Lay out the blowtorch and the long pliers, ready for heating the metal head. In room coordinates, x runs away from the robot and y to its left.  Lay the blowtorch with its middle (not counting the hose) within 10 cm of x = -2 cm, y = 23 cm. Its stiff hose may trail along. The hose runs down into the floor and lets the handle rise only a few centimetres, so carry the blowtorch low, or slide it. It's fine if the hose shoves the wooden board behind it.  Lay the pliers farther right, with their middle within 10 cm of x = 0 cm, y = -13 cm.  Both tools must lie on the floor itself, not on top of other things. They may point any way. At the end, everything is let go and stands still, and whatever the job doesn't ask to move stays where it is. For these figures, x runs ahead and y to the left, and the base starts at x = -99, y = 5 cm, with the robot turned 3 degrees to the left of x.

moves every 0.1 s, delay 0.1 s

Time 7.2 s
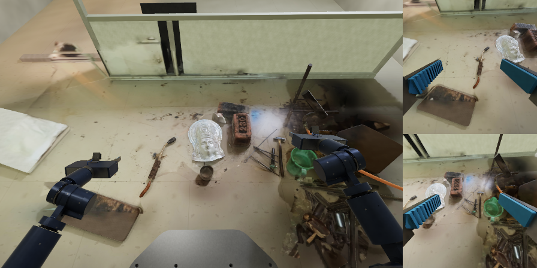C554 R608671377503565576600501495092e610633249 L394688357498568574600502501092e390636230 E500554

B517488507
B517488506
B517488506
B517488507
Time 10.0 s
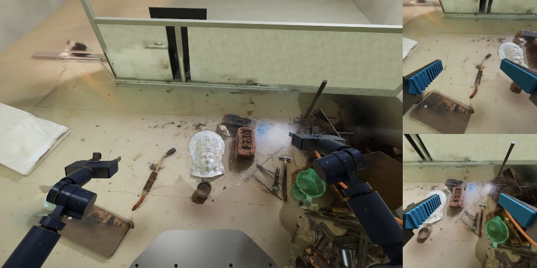C554 R608671377503565576600501495092e610633249 L394688357498568574600502501092e390636230 E500554

B517488506
B517488507
B516488507
B516488506
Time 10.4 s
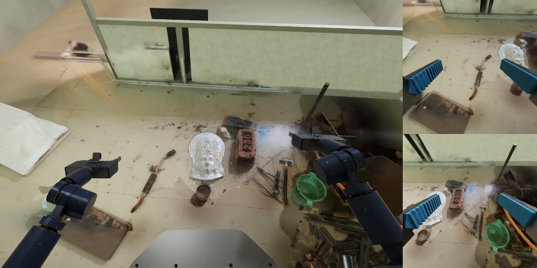C554 R608671377503565576600501495092e610633249 L394688357498568574600502501092e390636230 E500554

B516488506
B517488506
B517487507
B517487507
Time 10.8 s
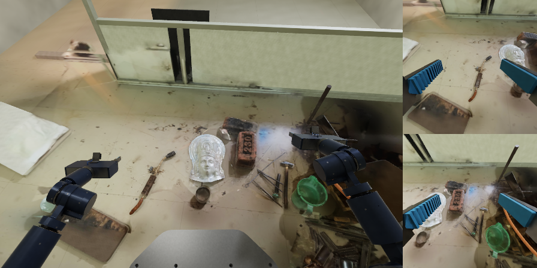C554 R608671377503565576600501495092e610633249 L394688357498568574600502501092e390636230 E500554

B517487507
B517488507
B517488506
B517488506
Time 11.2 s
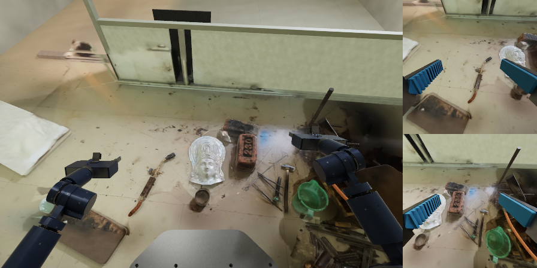C554 R608671377503565576600501495092e610633249 L394688357498568574600502501092e390636230 E500554

B517488506
B517488507
B517488507
B516487507
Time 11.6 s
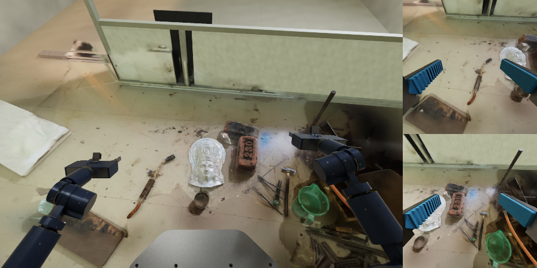C554 R608671377503565576600501495092e610633249 L394688357498568574600502501092e390636230 E500554

B516487507
B516487506
B517488506
B517488506
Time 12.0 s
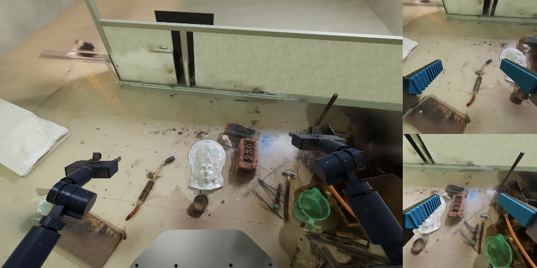C554 R608671377503565576600501495092e610633249 L394688357498568574600502501092e390636230 E500554

B517488507
B513490505
B508493503
B504496502
